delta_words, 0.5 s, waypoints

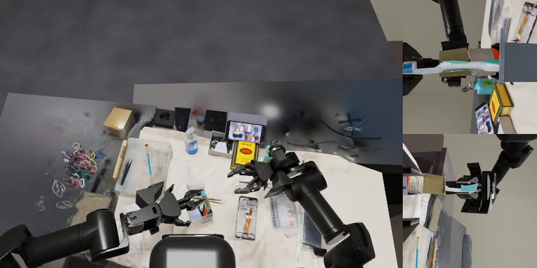R 117 996 335, -94 -1 -33, -33 1 94, 51. L 5 942 272, 88 22 41, -42 1 91, 16. Camera 1179, 1 89 47, 100 -1 0

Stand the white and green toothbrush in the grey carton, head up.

R close 1 L left 4 down 60 near 3 tipnear 1 close 16
